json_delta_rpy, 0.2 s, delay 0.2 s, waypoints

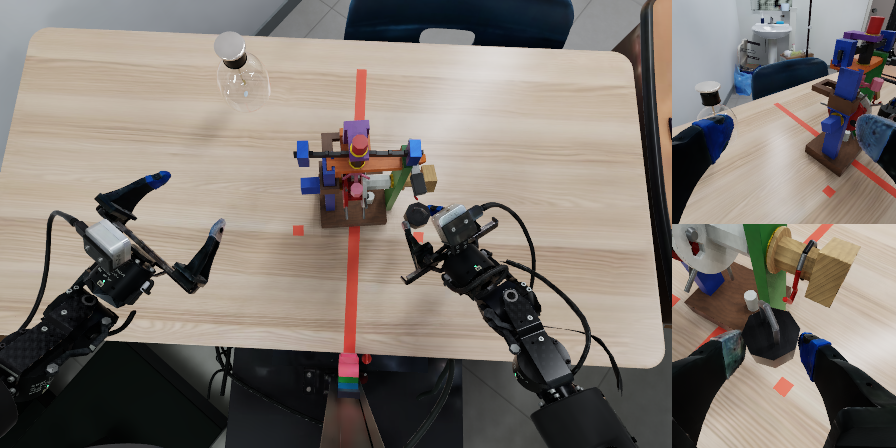R 308 -103 98, 70 50 -50, 58 -81 -1, 39. L 282 209 232, 80 -60 1, -60 -80 -1, 91. Camera 143 19 762, 22 1 -98, 6 -100 0

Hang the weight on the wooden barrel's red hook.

{"right": {"position": {"x": 5.3, "y": 0.2, "z": -4.5}, "rotation": {"roll": 0.2, "pitch": -0.1, "yaw": 0.3}, "grip": 0.00}, "left": {"position": {"x": 0.2, "y": -0.5, "z": 0.4}, "rotation": {"roll": -0.1, "pitch": 0.1, "yaw": 0.0}}}
